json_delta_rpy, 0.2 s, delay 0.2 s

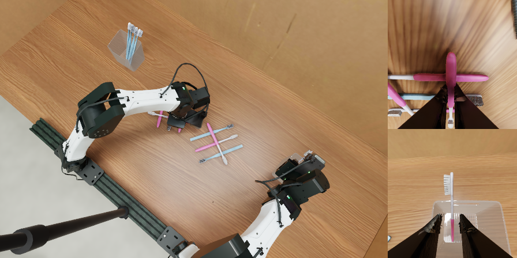R 464 -372 126, 73 -3 -69, -5 -100 -2, 24. L 361 74 14, -4 10 -99, -91 -41 0, 11. Camera 170 -147 946, 21 15 -97, 62 -79 1

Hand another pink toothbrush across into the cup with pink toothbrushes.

{"right": {"position": {"x": -14.2, "y": 12.0, "z": 15.4}, "rotation": {"roll": 1.5, "pitch": -3.0, "yaw": -1.2}}, "left": {"position": {"x": -0.5, "y": -2.6, "z": 24.5}, "rotation": {"roll": -2.2, "pitch": -0.2, "yaw": 3.5}, "grip": 0.00}}
